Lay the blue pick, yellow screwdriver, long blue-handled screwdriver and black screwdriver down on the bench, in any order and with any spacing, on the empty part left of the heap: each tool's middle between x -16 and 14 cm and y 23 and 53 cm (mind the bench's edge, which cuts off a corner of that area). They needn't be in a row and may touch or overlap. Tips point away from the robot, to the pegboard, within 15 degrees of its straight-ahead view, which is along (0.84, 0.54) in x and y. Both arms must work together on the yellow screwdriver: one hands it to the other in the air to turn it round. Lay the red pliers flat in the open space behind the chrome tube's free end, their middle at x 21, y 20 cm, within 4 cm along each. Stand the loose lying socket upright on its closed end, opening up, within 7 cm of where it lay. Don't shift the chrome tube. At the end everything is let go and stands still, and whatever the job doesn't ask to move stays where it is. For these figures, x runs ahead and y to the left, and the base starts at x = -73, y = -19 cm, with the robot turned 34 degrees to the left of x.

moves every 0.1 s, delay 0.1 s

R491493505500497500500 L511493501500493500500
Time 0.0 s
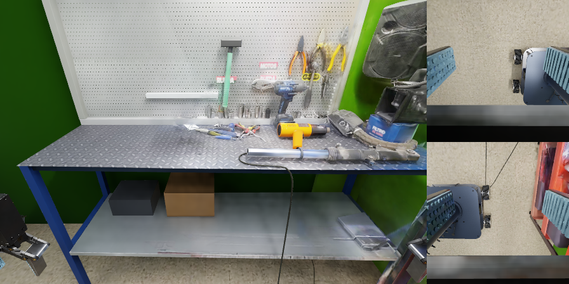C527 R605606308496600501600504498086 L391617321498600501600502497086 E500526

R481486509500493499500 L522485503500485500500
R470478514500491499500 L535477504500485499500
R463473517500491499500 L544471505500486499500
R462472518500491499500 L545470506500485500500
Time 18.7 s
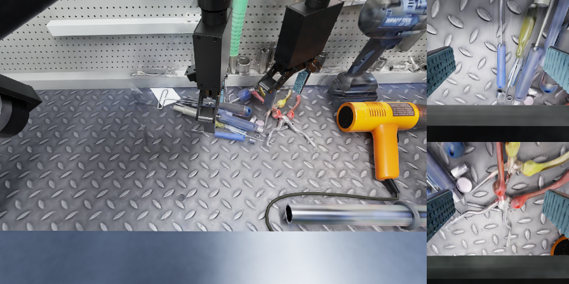C555 R542589343500600500584500554085 L505592327500600500519500598086 E500555

L503504499
hold
hold
hold
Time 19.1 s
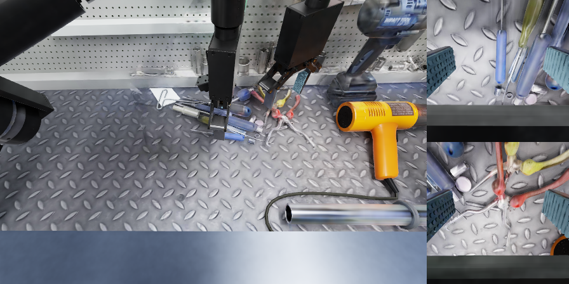C555 R542589343500600500584500554085 L505593327500600500518500598086 E500555

hold
R500502500500499500460 L500502500500501500460
R500505501500499500460 L500503501500501500460
R499506501500500500460 L500504501499500500460
R499505501500500500479 L499504501500500500467
R500505501 L499504501500500500487
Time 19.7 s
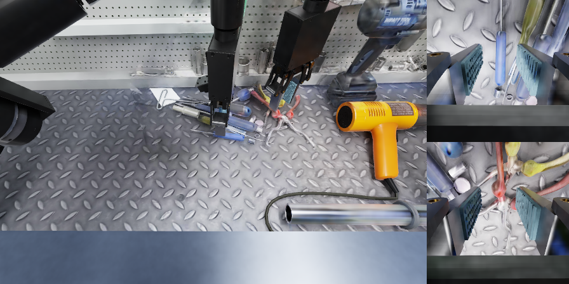C555 R541591343500600500584500555031 L505594327500600500519501598026 E500555

R500506500 L500504500
R500509500 L500505501
R500512500 L500506501
R500512500 L500509500
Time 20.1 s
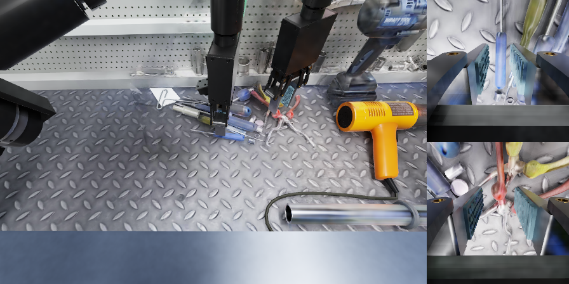C555 R541595343500600500583500555034 L505597328500600499519501598023 E500555

R500510500 L500511500
R500509500 L500511500
R500508500 L500510500
R500504500 L500509500
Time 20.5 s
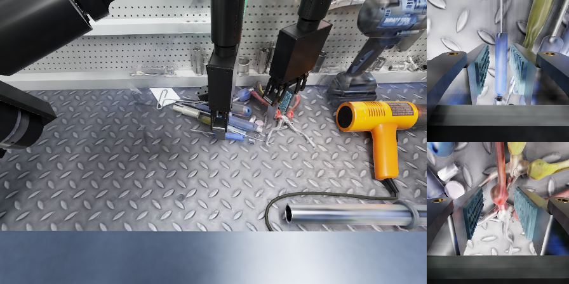C555 R541599343500600500583500555034 L505601328500600499519501598023 E500555

L500507501
R500500500500499500466 L500504501500501500477
R500500500500499500466 L500501500500501500477
R500500500500500500477 L500500500500500500487
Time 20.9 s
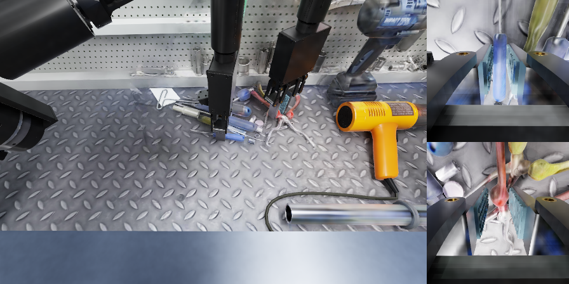C555 R541599343500600500583500555021 L505603328500600499519501598014 E500555

R500500500500500500480 L500500500500500500487
R500500500500500500480 L500500500500500500487
R500500500500500500480
R500493500 L500493500
R500485500 L500485500
R500479500 L500479500
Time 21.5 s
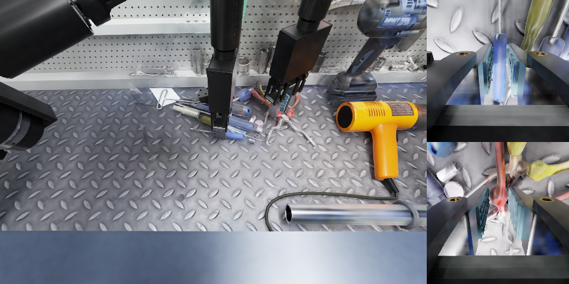C555 R542596344500600500584500555021 L505600329500600500519500598014 E500555

R500476500 L500476499
R500479500 L500479500
R499483500 L500483500
R499491500 L501491500
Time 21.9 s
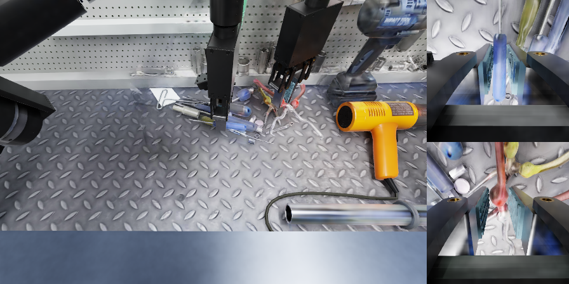C555 R542588344500600500584500555021 L505591328500600500519500598014 E500555

R500498500 L501498500
hold
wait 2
R501501495499507500490 L496500498500504500490
R503502490499513499490 L491501495500508500490
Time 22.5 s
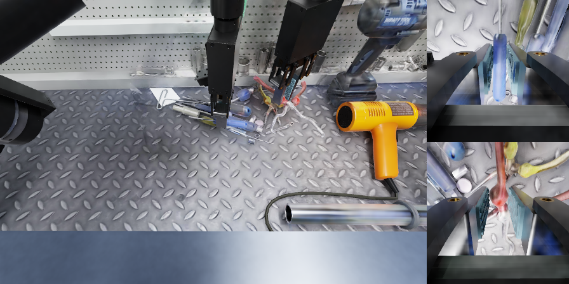C555 R541587343500600499586500551021 L505591328500600500522500598014 E500555

R504502489499514499490 L490501494500509500490
R504502489499514500490 L490500493500509500490
R503502489498514500490 L490501493500509500490
R503502489498514499490 L489501493500509500490
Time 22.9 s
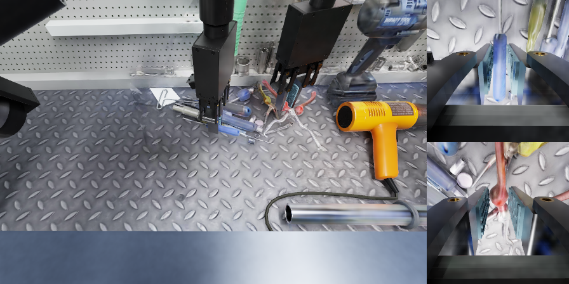C555 R543588338501600497595500531021 L500592324499600499536501593014 E500555

R504502489499514499490 L489501494500509500490
R504502489499514499490 L490501494500509500490
R504502489498514499490 L490500494500508500490
R504502489498515500490 L490500493500509500490
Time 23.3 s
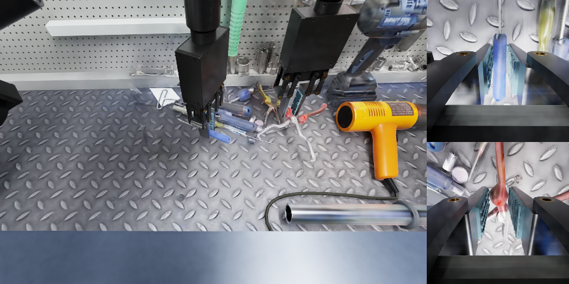C555 R545589333501600495600499509021 L495592322499600499548501588014 E500555

R503502489499515500490 L490501493500509500490
R503502489499514499490 L490501493500509500490
R504502489498514499490 L490501494500509500490
R504502489498514499490 L490501494500509500490
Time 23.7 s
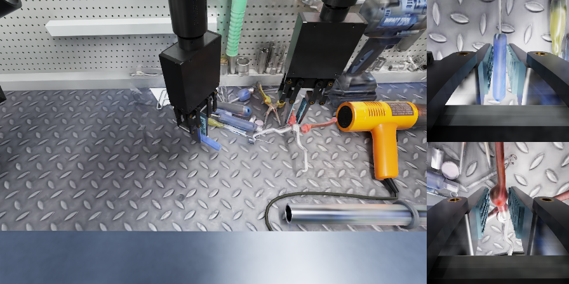C555 R546590329501600492599498485021 L491592318499600499560501580014 E500555

R503503489498514499490 L489501493500509499490
R503504489499514500490 L489501493500508499490
R504505490499514500490 L490500494500508500490
R504506491498515499490 L490500493500509500490
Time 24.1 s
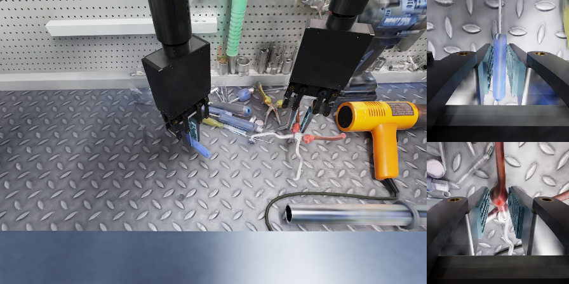C555 R548592324500600490593496464021 L487593316500600499571501571014 E500555

R502508493499508500490 L490501493500509500490
R501510496 L490501494500509500490
R501511499 L490501493500509500490
R500512500 L490501493500509500490
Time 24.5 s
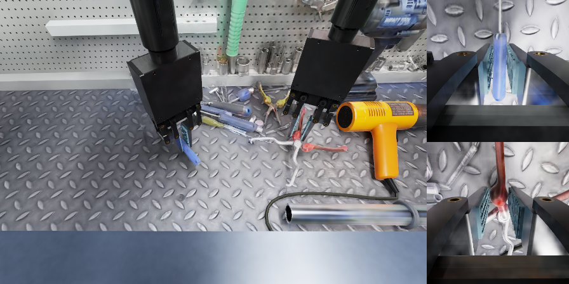C555 R548596322499599489590496457021 L482593312499600499580501560014 E500555

R500509500 L489501493500509500490
R500507500 L490501493500508500490
R500504500500501500514 L490500494500508500490
R500501500500501500513 L490500494500509500490
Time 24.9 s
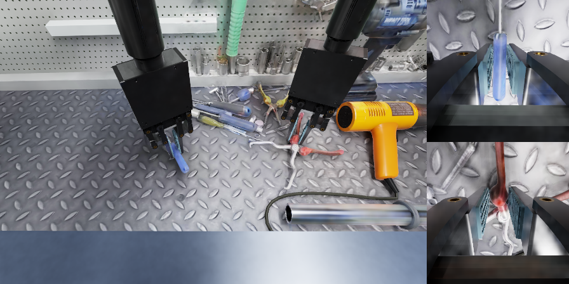C555 R548599321499599489590496457021 L478594309499600499588501548014 E500555

R500500500500500500512 L490501493500509500490
R500500500500500500505 L490501493500509500490
L490501493500509500490
L490501493500509500490
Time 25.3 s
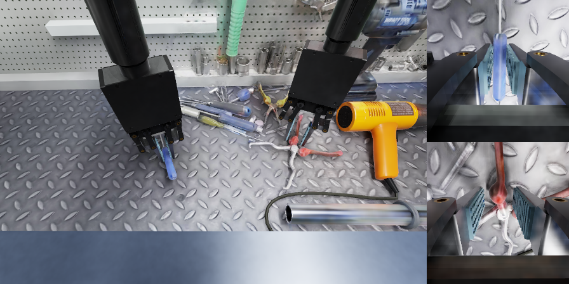C555 R548599321499599489590496457031 L473594306499600499594501535014 E500555

R500495500 L489501493500509500490
R500490500 L490501494500508500490
R500488500 L490500494500508500490
R500487500 L490500493500509500490
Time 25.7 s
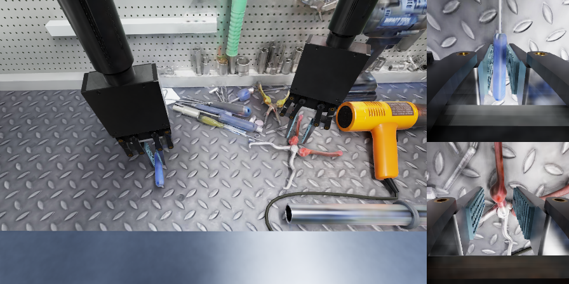C555 R549596322499599489590496456031 L469594303499600500598501522014 E500555

R499488500 L490502493500509500490
R498488501 L490502493500509500490
R494491503500494500496 L490503493500509499490
R491494504500489501500 L491504494500509499490
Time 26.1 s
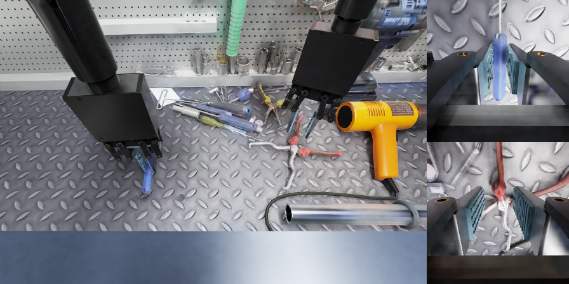C555 R547591323499599489592496460031 L465595300499600500600501507014 E500555

R490497504500487502500 L493507496500505500490
R490500504500486502500 L496510497
R489501505501486502500 L498512499
R489501505501485502500 L499512500
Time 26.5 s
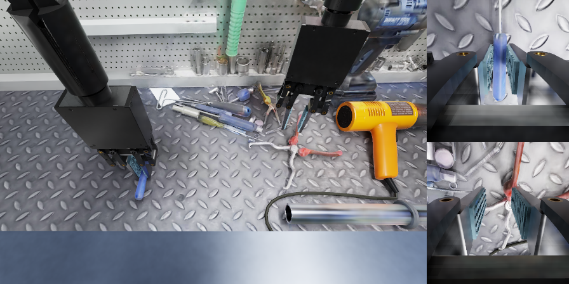C555 R543590324499599489598499481027 L463599299499600500600501502014 E500555

R489501505500485502500 L500510500
R489501505500486502500 L500507500
R489500505500486502500 L500504500500500500514
R489500505500485502500 L500501500500500500513
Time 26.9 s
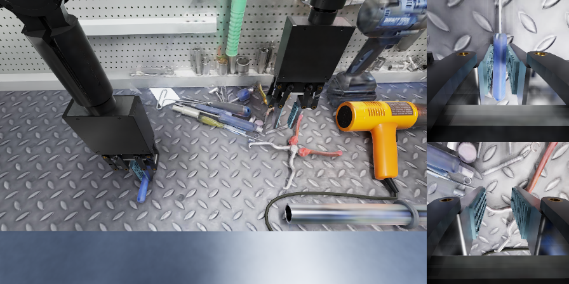C555 R538590327498599489600503504027 L463602299499600500600501502014 E500555

R489501505500485502500 L500500500500500500512
R489501505501486502500 L500500500500500500505
R489501505501486502500
R489501505500486502500
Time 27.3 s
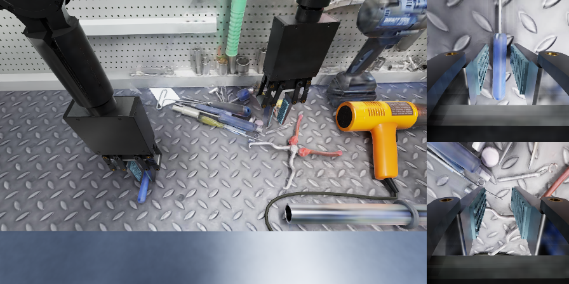C555 R534590329497599489596506527027 L463602299499600500600501502024 E500555

R489501505500486502500 L500495500
R489501505500485502500 L500490500
R489501505500485502500 L500488500
R489501504500486502500 L500488500
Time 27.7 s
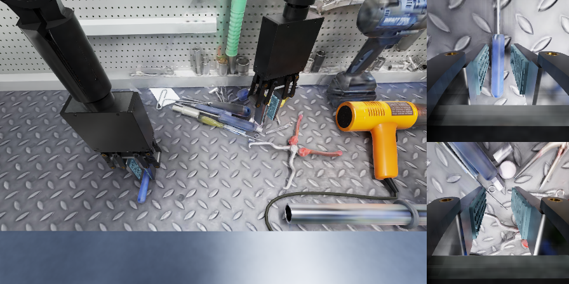C555 R529591331496599489587509548027 L463599299500600500600500502024 E500555

R489501504500486502500 L500488500
R490501505501486502500 L499489500
R489501505501486502500 L497490500500500500516
R489500505500485502500 L495490500500500500516
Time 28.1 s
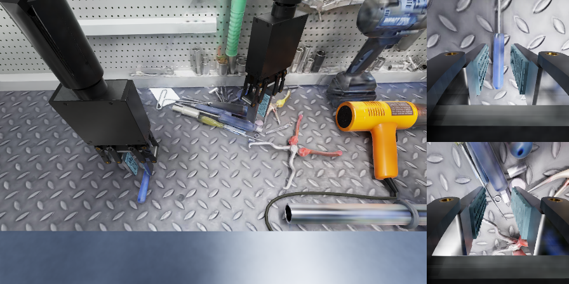C555 R524591334495599489574511567027 L462595299500600500600500502028 E500555

R489500505500485502500 L492492500500500500512
R489501505500486502500 L490494500
R489501504500486502500 L489496500
R490501504500487502500 L489497500
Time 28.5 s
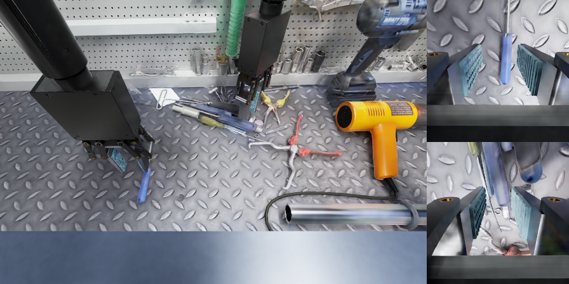C555 R519591336494599488556513582027 L458592299500600500600500502038 E500555

R494501502500492501500 L493498499
R494500502500493501500 L494498500
R493500503500490501500 L493498500
R494501503500491501500 L493498500
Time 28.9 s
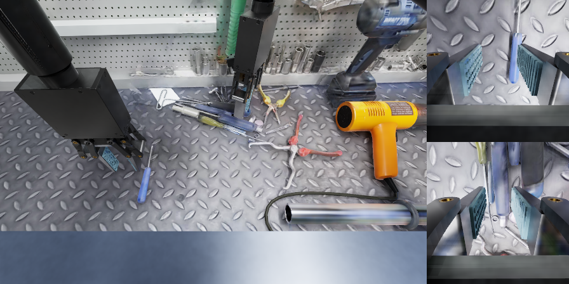C555 R516591337494599487543514589027 L455591299500600500600500503038 E500555

R497501501500496501500 L494498500
L494498500
L494498500
L495499500
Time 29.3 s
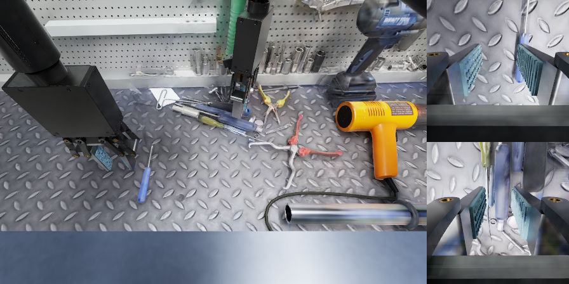C555 R516592338494599487539514591027 L453590299500600500600500503038 E500555

L495499500
L496499500
L496499500
L496499499
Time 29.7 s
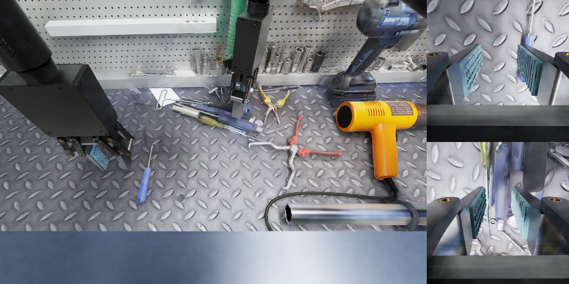C555 R516592338494599487539514591027 L451590299500600500600500503038 E500555

L497499500
L498499500
L498499500
L497499500
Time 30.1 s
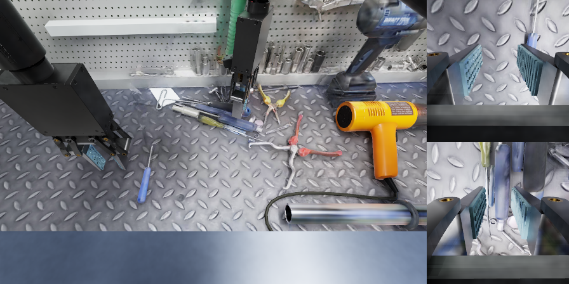C555 R516592338494599487539514591027 L450589299500600500600500503038 E500555

L497499500
L498500500
L498500500
L498499500
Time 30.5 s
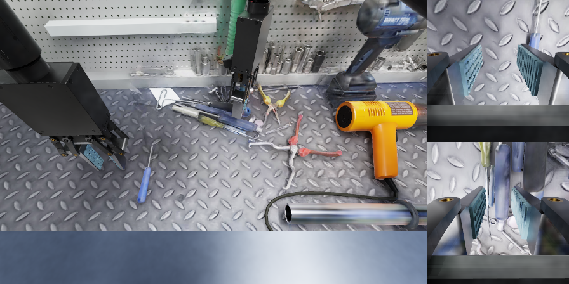C555 R516592338494599487539514591027 L449589299500600500600500503038 E500555

L498499500
L498499500
L497499500
L497500500
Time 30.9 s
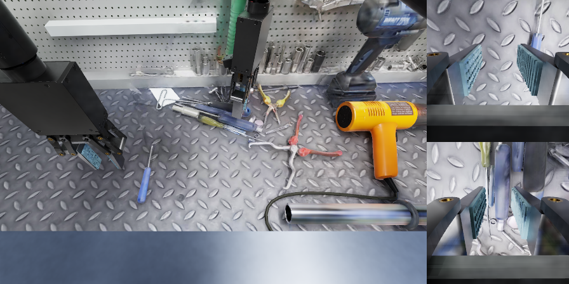C555 R516592338494599487539514591027 L447589299500600500600500503038 E500555

L498500500
hold
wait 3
R500504500
R500509500
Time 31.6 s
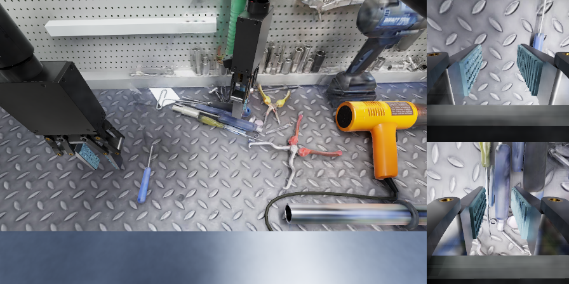C555 R515592337494599487539514591027 L447589299500600500600500503038 E500555

R500510500
R500510500
R500511500
R500511501
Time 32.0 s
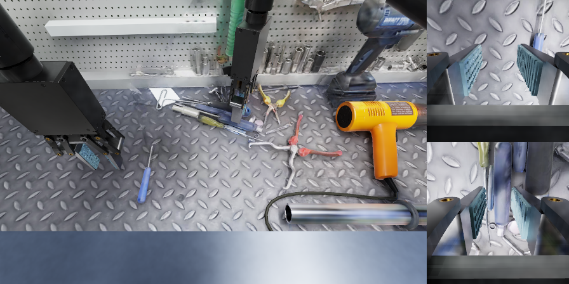C555 R515597337494599487539514591027 L447589299500600500600500503038 E500555

R501510501
R500509500
R500508500
R500507500
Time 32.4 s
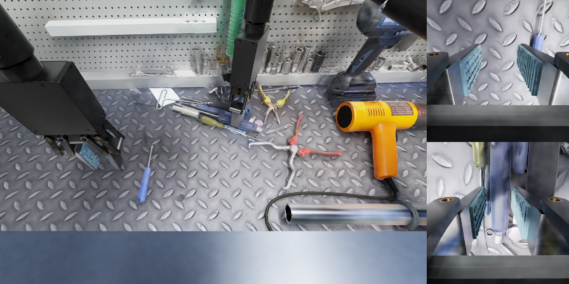C555 R515601337494599487539515591027 L447589299500600500600500503038 E500555

R500504500500500500472
R501501500501500500472
R501500500501500500478
R500500500500500500478
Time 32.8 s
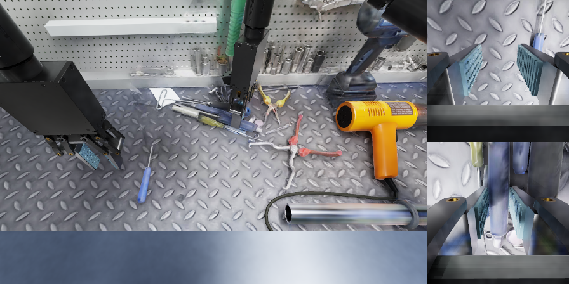C555 R515602337494599487540514591022 L447589299500600500600500503038 E500555

R500500500500500499478
R500493500
R500485500
R500479500
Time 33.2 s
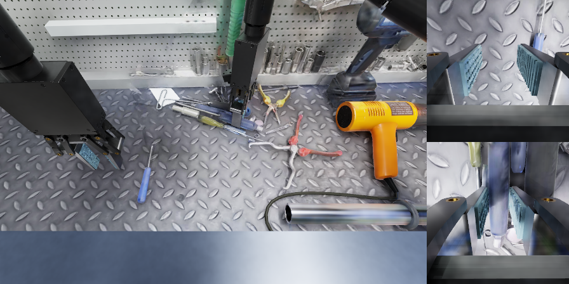C555 R516599338495599488540513591022 L447589299500600500600500503038 E500555

R500476500
R499479500
R499483500
R500491500
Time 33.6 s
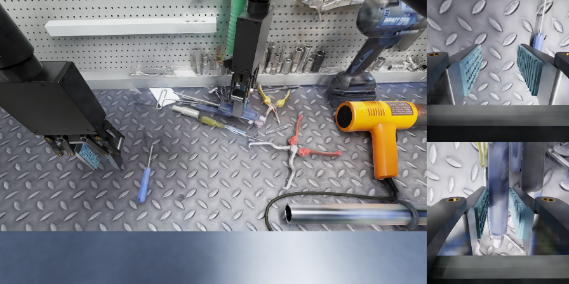C555 R516590338495599488540513591022 L447589299500600500600500503038 E500555

R500497499
hold
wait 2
R499500500
R497500499500502500490
